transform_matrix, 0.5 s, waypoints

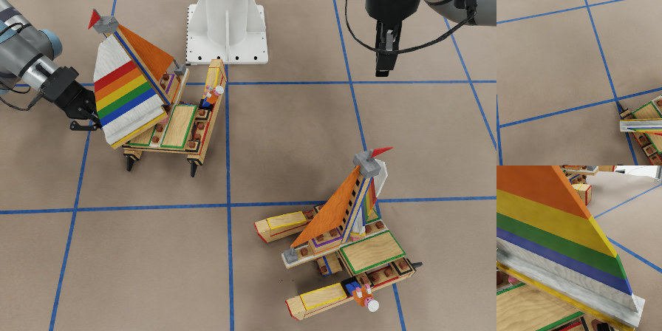R 417 -299 89, 40 66 -63, 80 -59 -11, 1. L 459 276 379, 7 29 -96, 97 -25 0, 46. Camera 851 -9 816, -41 6 -91, 5 100 5
right matrix: 0.451 0.796 0.403 0.417 0.456 -0.594 0.663 -0.299 0.767 -0.115 -0.631 0.089; gripper: 0.001
left matrix: 0.240 0.968 0.069 0.459 0.925 -0.250 0.287 0.276 0.295 -0.005 -0.955 0.379; gripper: 0.046

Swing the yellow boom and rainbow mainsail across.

right matrix: 0.211 0.948 0.239 0.485 0.578 -0.318 0.752 -0.254 0.789 -0.021 -0.615 0.109; gripper: 0.000
left matrix: 0.241 0.968 0.069 0.459 0.925 -0.251 0.287 0.276 0.295 -0.005 -0.956 0.379
